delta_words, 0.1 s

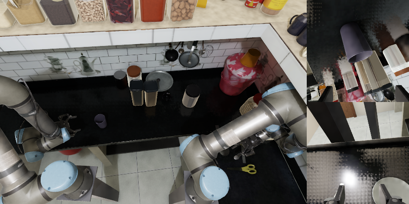R 585 1100 331, -70 62 -36, -27 24 93, 54. L -466 1003 481, 71 49 51, -39 -33 86, 87. Camera 1199, 2 84 55, 100 -3 0

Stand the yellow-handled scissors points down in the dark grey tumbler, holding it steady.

R right 13 down 3 near 11 tipaway 2 cw 1 open 1 L right 4 down 8 away 3 tipnear 2 tipright 1
